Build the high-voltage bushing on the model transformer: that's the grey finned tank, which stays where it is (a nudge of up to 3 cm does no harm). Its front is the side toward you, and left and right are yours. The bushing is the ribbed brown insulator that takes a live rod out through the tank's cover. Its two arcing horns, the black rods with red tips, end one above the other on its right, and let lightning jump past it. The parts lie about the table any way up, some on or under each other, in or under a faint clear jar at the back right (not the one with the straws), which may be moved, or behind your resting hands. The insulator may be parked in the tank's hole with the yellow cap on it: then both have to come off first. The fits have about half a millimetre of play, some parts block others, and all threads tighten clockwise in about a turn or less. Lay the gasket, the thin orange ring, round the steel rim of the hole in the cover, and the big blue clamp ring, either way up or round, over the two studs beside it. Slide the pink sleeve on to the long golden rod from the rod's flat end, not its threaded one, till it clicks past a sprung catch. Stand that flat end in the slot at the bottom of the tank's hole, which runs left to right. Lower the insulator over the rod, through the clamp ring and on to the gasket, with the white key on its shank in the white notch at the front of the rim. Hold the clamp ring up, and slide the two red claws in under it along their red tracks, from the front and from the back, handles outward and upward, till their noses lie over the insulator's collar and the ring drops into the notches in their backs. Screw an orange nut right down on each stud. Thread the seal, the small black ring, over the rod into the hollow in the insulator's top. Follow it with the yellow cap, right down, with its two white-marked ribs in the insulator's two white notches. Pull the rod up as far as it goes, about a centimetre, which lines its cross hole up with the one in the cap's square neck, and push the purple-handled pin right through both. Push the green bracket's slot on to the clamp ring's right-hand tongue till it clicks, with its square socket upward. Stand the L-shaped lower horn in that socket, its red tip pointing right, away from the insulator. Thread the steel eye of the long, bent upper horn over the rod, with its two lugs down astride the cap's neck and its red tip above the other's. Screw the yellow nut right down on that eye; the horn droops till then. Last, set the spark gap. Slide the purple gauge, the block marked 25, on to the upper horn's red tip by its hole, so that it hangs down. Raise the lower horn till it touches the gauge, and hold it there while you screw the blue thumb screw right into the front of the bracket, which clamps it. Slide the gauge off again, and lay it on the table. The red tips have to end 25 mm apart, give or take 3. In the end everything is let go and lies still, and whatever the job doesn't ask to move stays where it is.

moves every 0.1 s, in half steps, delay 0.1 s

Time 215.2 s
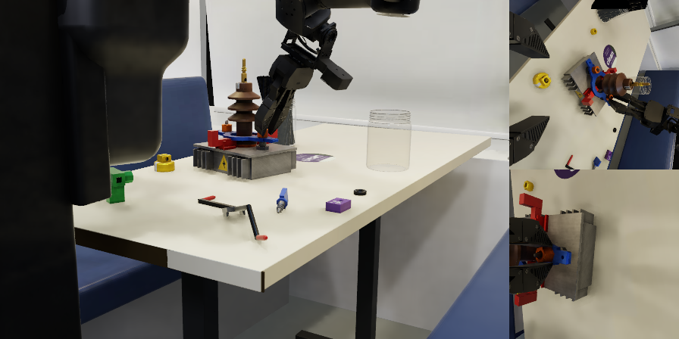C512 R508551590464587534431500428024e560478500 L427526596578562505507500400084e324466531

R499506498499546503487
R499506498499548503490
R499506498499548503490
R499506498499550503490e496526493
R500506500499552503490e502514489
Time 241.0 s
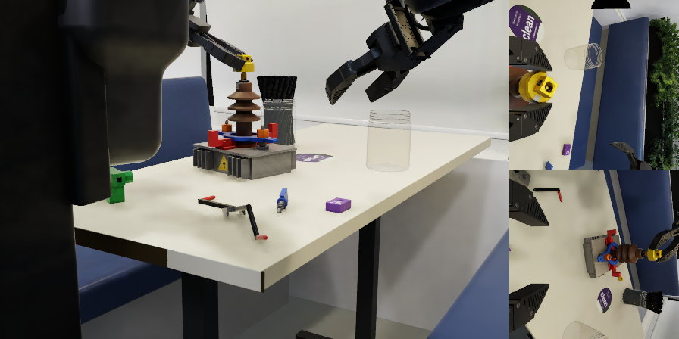C512 R544527522460561568586500551084e541467397 L498515602582551473468501405048e367479590

L500518500
L500518500
L500518500
L500516500
L500516500
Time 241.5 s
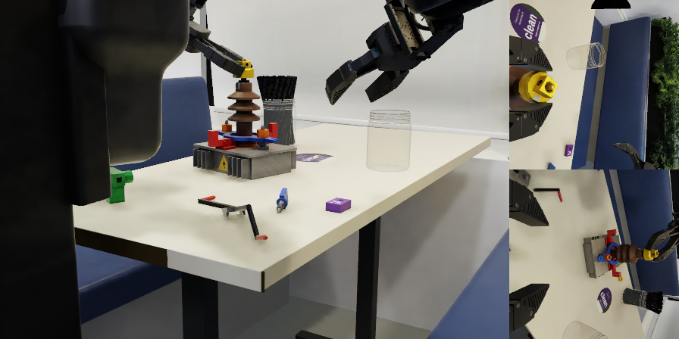C512 R544527522460561568586500551084e541467397 L498518602582551473468501405048e367480590

L500518500
L500518500
L500518500
L501518502
L501520502
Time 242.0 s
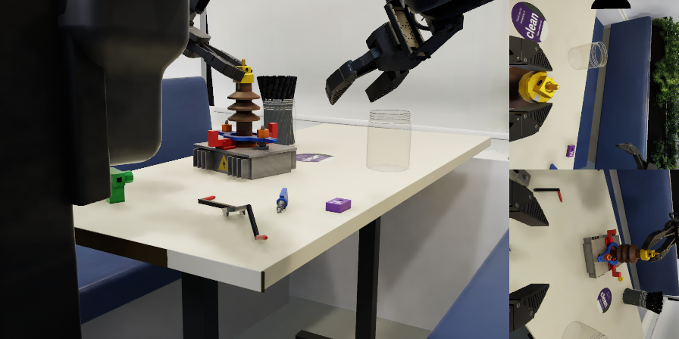C512 R544527522460561568586500551084e541467397 L498521602582550473468501405048e367481589

L500520500
L498516501
L499508503
L499504503
L500504500
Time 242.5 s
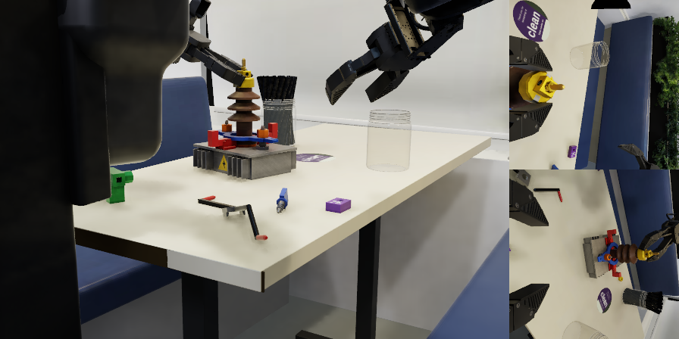C512 R544527522460561568586500551084e541467397 L498523602582551473468501405048e367482590

L500504500
L500504500
L500504500
L500504500
hold
hold
L498502501498500501514
L498502501498500501511
L500502500500500500508
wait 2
